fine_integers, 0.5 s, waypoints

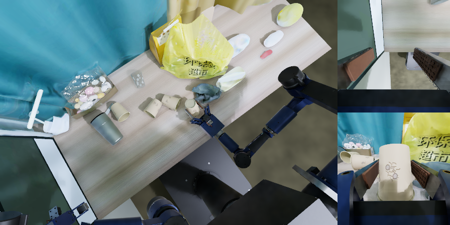R 418 -143 72, 99 13 -10, 13 -99 0, 61. L 322 465 258, -2 1 -100, 0 -100 -1, 75. Camera 324 61 976, 14 -10 -98, -58 -81 0
41771,-14320,7249,-22630,-1471,-20453,6053,32195,46501,25815,-31266,48,330,7457

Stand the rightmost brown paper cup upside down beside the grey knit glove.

38872,-14652,5669,-22636,-1463,-20469,5783,31997,46501,25715,-31263,48,350,7457
